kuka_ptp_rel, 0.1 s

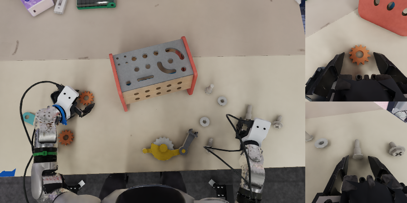R joints 12 -31 -28 -19 36 45 -3, 250 -344 13, 79 -25 -56, -30 -95 0, 48. L joints -23 44 -3 16 -13 27 -51, 342 218 13, 58 -49 -64, -65 -76 -1, 72. Camera 103 -6 847, 26 -1 -97, -2 -100 1

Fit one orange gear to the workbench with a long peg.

R: GRIP(47.3)
L: PTP_REL {A1 0.05, A2 -0.05, A3 -0.03, A4 -0.14, A5 0.01, A6 0.10, A7 0.05}
L: GRIP(71.2)
